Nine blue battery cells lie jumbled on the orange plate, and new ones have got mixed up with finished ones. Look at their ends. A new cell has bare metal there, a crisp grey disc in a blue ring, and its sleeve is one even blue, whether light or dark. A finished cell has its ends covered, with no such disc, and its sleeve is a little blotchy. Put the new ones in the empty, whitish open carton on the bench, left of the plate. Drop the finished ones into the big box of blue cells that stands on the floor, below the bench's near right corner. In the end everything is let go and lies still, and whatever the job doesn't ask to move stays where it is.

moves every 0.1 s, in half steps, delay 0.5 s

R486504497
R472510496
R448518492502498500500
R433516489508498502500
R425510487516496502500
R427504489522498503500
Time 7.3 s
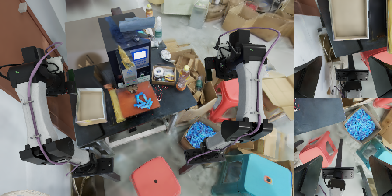C558 R579645367497588548600499507087 L406644351494587549599501511087

R428504494524496503500
R427506498526496504500
R426508502526494504492
R426508502525494506492
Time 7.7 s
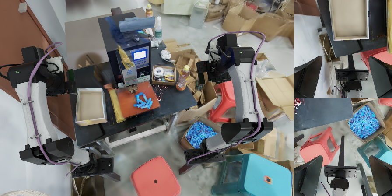C558 R567651364493589545599500515087 L406644351494587549599501511087

R425506503527494508495
R425504503527494508500
R423504505529492509493
R421502505529492509493
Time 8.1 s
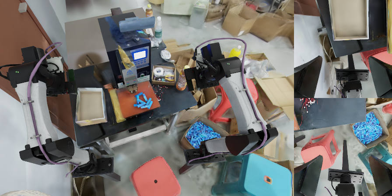C558 R555655361489586549597499523084 L406644351494587549599501511087

R423502507528494511500
R421500506528494511500
R421498506528494513495
R419498506528492513495
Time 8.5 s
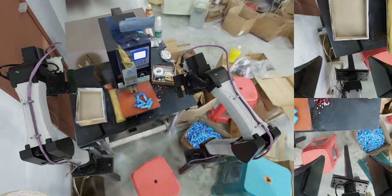C558 R542659359483583554595498533077 L406644351494587549599501511087

R419498506527492514500
R419500506527492514500
R416504508526492512500
R412506509526492512500
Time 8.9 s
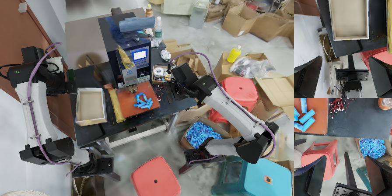C558 R529664356476578558591496542071 L406644351494587549599501511087

R410510508524492512500
R412512509522492511500
R416510509520496513500
R418508510518496512500
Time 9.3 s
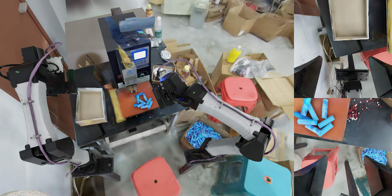C558 R516667354468571562586495551069 L406644351494587549599501511087

R444500512514500511500
R452500512512502511500
R459500511510504509500
R465500508508504508500
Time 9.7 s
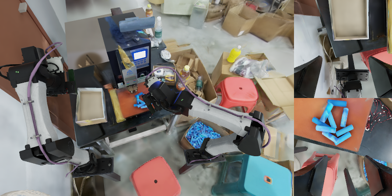C558 R502673352461566564581492558069 L406644351494587549599501511087

R468504507507504506500
R469502511506506508500
R473498510506506508500
R477500511506506508500
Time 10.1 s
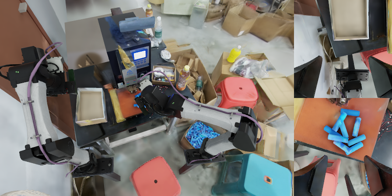C558 R496674353459563566580491559069 L406644351494587549599501511087

R481496512506506510500
R483494512506504510500
R485500511505504507500
R489506512505504505500
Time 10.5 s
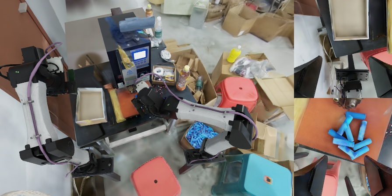C558 R492678353459563566580490559069 L406644351494587549599501511087

R489510512503504505500
R491512512503504505500
R491510514503504505500
R491508514503504505500
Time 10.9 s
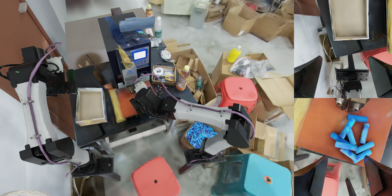C558 R491678354458562567580491559069 L406644351494587549599501511087

R491504512503504505500
R493502511503504505500
R496500509503504505500
R496500509503504505500
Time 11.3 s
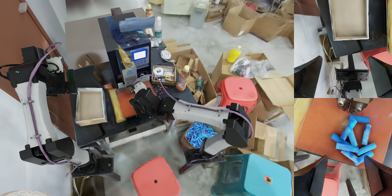C558 R490680354458561567580491559069 L406644351494587549599501511087

R496498509
R496498509
R498498508
R500500508
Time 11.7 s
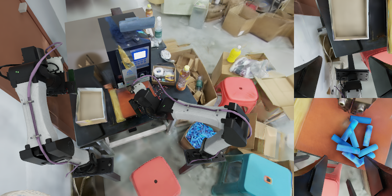C558 R489680355458561567580491559069 L406644351494587549599501511087

R501500506
R501500504
hold
hold
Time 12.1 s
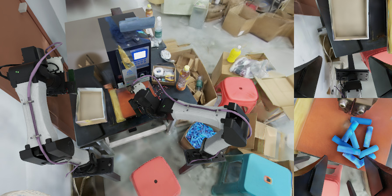C558 R488680355457560567580492559069 L406644351494587549599501511087

hold
hold
R502508502
R501516506500500498500
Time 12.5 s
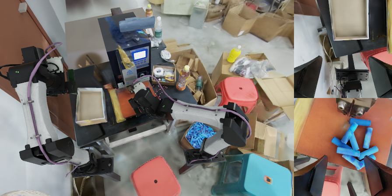C558 R488680356457559568581492558069 L406644351494587549599501511087

R500522508
R498524508501500496500
R496518507
R496514509
R496510509
R496510507
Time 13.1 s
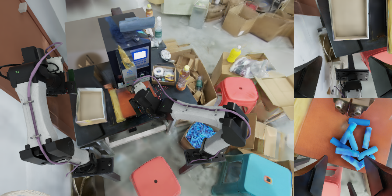C558 R489682356458560568582492557069 L406644351494587549599501511087

R495510505
R495510505
R496510507
R496510507
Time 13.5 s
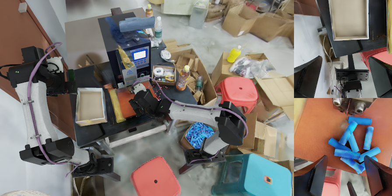C558 R489685358459560569582492556069 L406644351494587549599501511087

R495508503
R496506499500494498500
R497502497501494496500
R497502497501494496500
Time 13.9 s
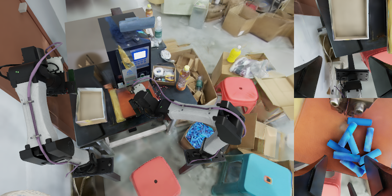C558 R488687359460560569583492555069 L406644351494587549599501511087

R497502497501494496500
R497502497501494496500
R497500497500494498500
R497500497
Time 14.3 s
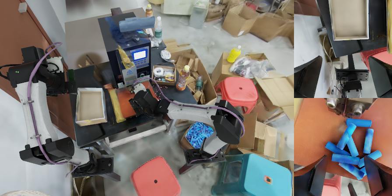C558 R488688359460560570583492555069 L406644351494587549599501511087

R497500497
R497500497
R497500497498498502468
R497500497500498502468
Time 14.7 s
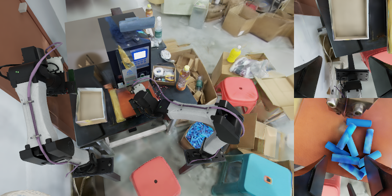C558 R488688360460560570583491556069 L406644351494587549599501511087

R498500498500500502481
R500500500500500500487
R500498500500500500487
R500498500500500500487
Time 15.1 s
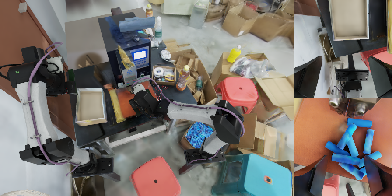C558 R488688359459560569582490557055 L406644351494587549599501511087

hold
hold
hold
hold
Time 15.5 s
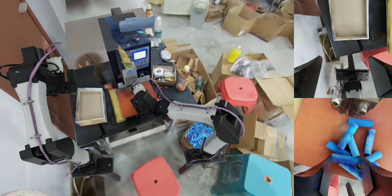C558 R488688359459560568581490557050 L406644351494587549599501511087

R498486500
R498474500
R509450498
R519428498
R544418498
R568412499
R586422499500502500490
R593442497
R598476492494498492490
R602504486490496490490
R602528484489496487490
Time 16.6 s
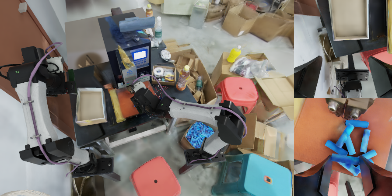C558 R493679360459560569582491557050 L406644351494587549599501511087

R596534483489494487490
R590538484489494487490
R586536485488494489490
R582540484488494491490
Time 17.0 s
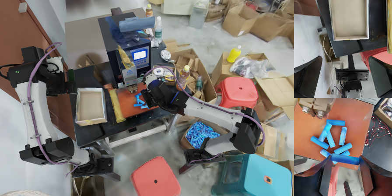C558 R505673362460559570583492555050 L406644351494587549599501511087

R580544483490492491490
R576546480490492491490
R574546482490492491490
R569544485491492494490
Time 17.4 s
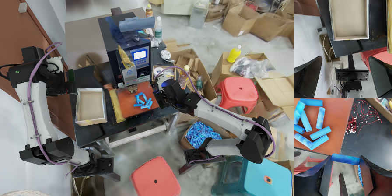C558 R521679362464565567584490554050 L406644351494587549599501511087

R569546487491490494490
R565546486491490496490
R562544490493490496490
R557542493495488497490
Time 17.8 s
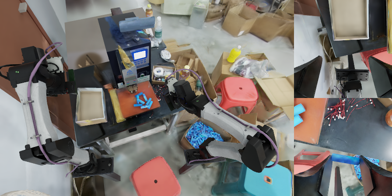C558 R536688362469571563584490553050 L406644351494587549599501511087

R557540494497488497490
R556540498498488498490
R555542500498488498490
R555546502497488497490
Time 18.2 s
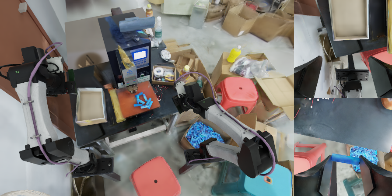C558 R549698361473577558584490553050 L406644351494587549599501511087

R555548502495488497490
R555548502497488497490
R555548502497488497490
R557548503497488497490
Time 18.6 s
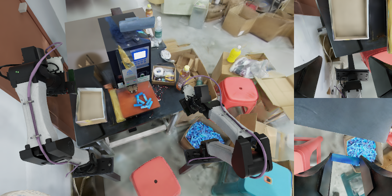C558 R560705360475580555584490553050 L406644351494587549599501511087

R557548503497488495490
R557548503497488495490
R557550503497488495490
R559550503497488497490
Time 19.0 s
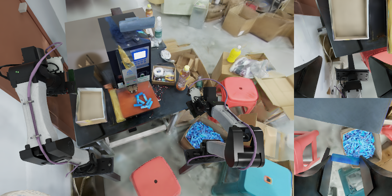C558 R572714360478583551585491553050 L406644351494587549599501511087

R558548505497490497490
R559544509499490496490
R562538516501490496490
R568534524503490495490
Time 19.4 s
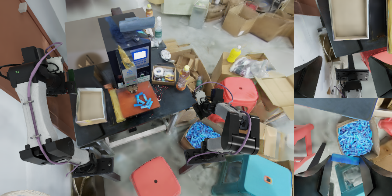C558 R583723360480586546584491553050 L406644351494587549599501511087

R570536526503492495490
R569538522501492496490
R566540517501492496490
R566540515500492498490
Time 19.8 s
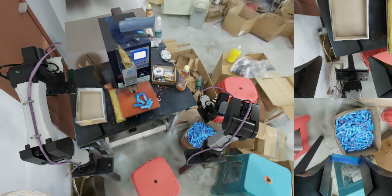C558 R595734358482590540584493554050 L406644351494587549599501511087

R562540514502492498490
R540524513502492500490
R530520511502492502490
R526520510501492504490
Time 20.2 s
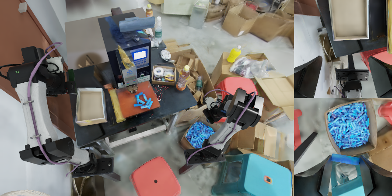C558 R607742359485591539583491554050 L406644351494587549599501511087

R519518506501494504490
R516518502501496506490
R512514503501496506490
R507512504501496506490
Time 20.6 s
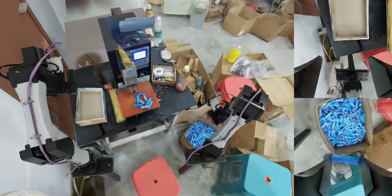C558 R615747360486591538582489555050 L406644351494587549599501511087

R507510504501496506490
R505510503501496506490
R502508502500498508490
R502508502500498508490
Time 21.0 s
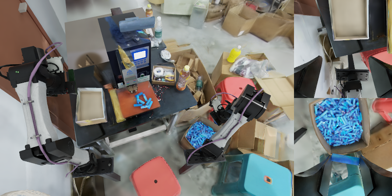C558 R619750361487591538582488556050 L406644351494587549599501511087

R500508502500498508490
R502510502500498508490
R500510500500498508490
R502510500500498508490
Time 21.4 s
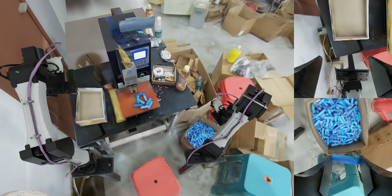C558 R622752361487591539582488556050 L406644351494587549599501511087

R502510502500498508490
R497506503500498508490
R493504503500498508490
R490502500500498508490
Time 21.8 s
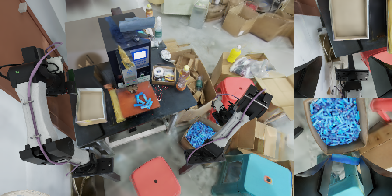C558 R624753361487591539582488556050 L406644351494587549599501511087

R490502500500498508490
R490502500500498508490
R490502500498498508490
R490502500498498508490
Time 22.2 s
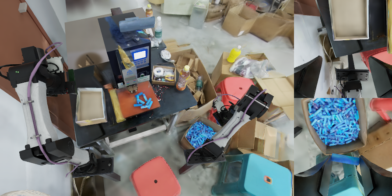C558 R625754361487591539581487557050 L406644351494587549599501511087

R490502498498500508490
R487502493496500507490
R488504489495500505490
R490504490495500505490
R494502492
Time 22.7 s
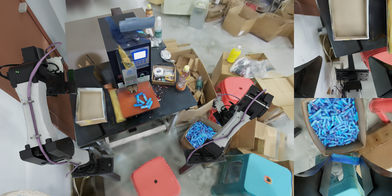C558 R626753362487590540581487557050 L406644351494587549599501511087

R497502497
hold
hold
hold
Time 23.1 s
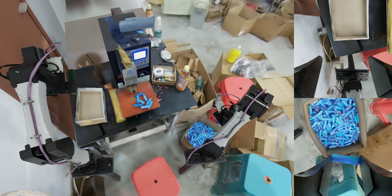C558 R625754362484590540581489557050 L406644351494587549599501511087

hold
hold
R500500500500500498514
R500500500500500498513
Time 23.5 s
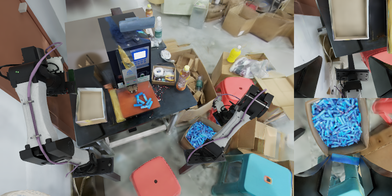C558 R624754362483591539581490557050 L406644351494587549599501511087

R500500500500500498511
hold
hold
hold
hold
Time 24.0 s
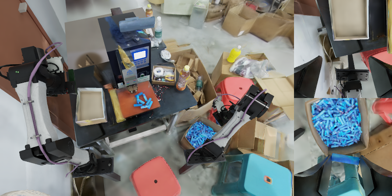C558 R624754362483591539581490557062 L406644351494587549599501511087

hold
hold
hold
R489492495
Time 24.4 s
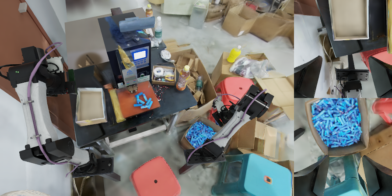C558 R624754362483591539581490557063 L406644351494587549599501511087

R478482497
R455460498500498500500
R441434509505496497500
R423412513507492495500
R410406508506490499500
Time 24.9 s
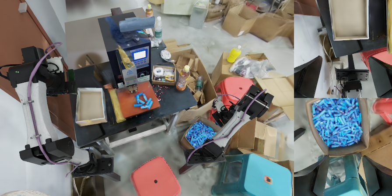C558 R623754361483591538581491557063 L406644351494587549599501511087

R398408497503484503500
R388412487500480508500
R381414481497476512495
R378414476497474514495
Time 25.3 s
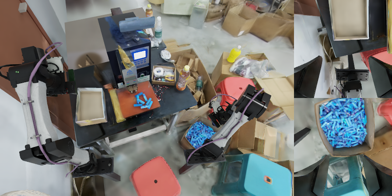C558 R614748360481590539579490561063 L406644351494587549599501511087

R375416473496472516491
R372418469494472517494
R370418466494472517490
R372416467492472517493
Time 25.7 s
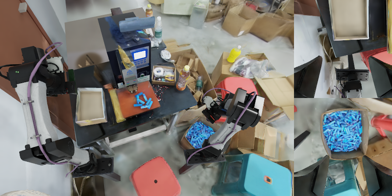C558 R598733362477588541570485570061 L406644351494587549599501511087

R377410474494472515490
R383402483499474514494
R382398485501474515490
R383398483499474514493
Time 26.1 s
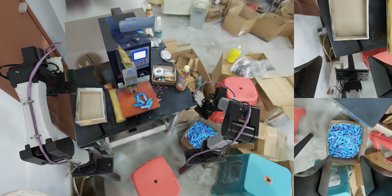C558 R576719360465586536553486583048 L406644351494587549599501511087

R383398483499474514489
R385398484499474512493
R387398482501474513500
R389400481501474513500
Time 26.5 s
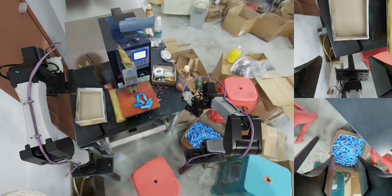C558 R557706359455584530537487592036 L406644351494587549599501511087

R399412483500476510500
R409424483496478509500
R419436486494482507500
R424438485496482507500
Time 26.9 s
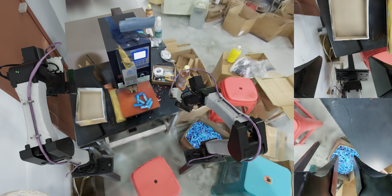C558 R540694358448582523522487597028 L406644351494587549599501511087

R421440486498484508500
R421440486498484508500
R419444488498486508500
R417448487499488506500
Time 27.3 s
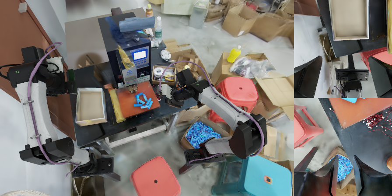C558 R525683357442580517508485599028 L406644351494587549599501511087

R421470488499492506500
R424488491499496504500
R441506499
R446508512505502505500
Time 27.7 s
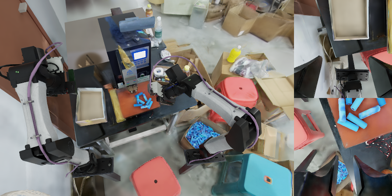C558 R512676355439578511498485599028 L406644351494587549599501511087

R458494521508504508500
R464496523510504509500
R469502520510504509500
R474502517509504506500
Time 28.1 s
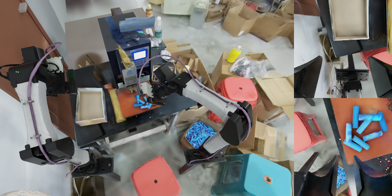C558 R501677351439579503491490599028 L406644351494587549599501511087

R478508515507504506500
R480510516505504503500
R482508514505504503500
R483508512505504503500
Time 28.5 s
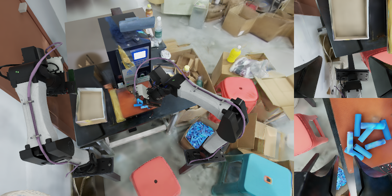C558 R498678352438578504491488599028 L406644351494587549599501511087

R483508512505504503500
R483508512505502503500
R483508512505502503500
R483510512505502503500
